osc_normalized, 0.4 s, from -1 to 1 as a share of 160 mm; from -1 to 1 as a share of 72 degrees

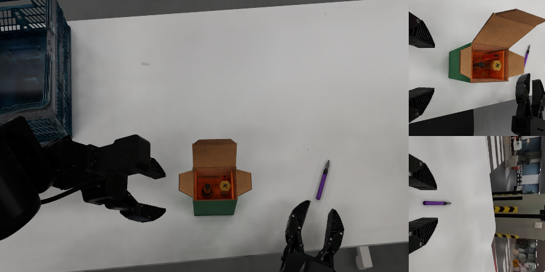R 326 -223 46, 86 -44 -26, -45 -89 0, 41. L 383 80 98, -3 -57 -82, -100 7 -1, 60. Camera 146 19 905, 39 -4 -92, -11 -99 0

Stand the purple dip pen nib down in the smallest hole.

[0.129, -0.061, -0.154, 0.001, 0.000, 0.006, 0.44, 0.000, 0.000, 0.000, 0.000, 0.000, 0.000, -0.18]
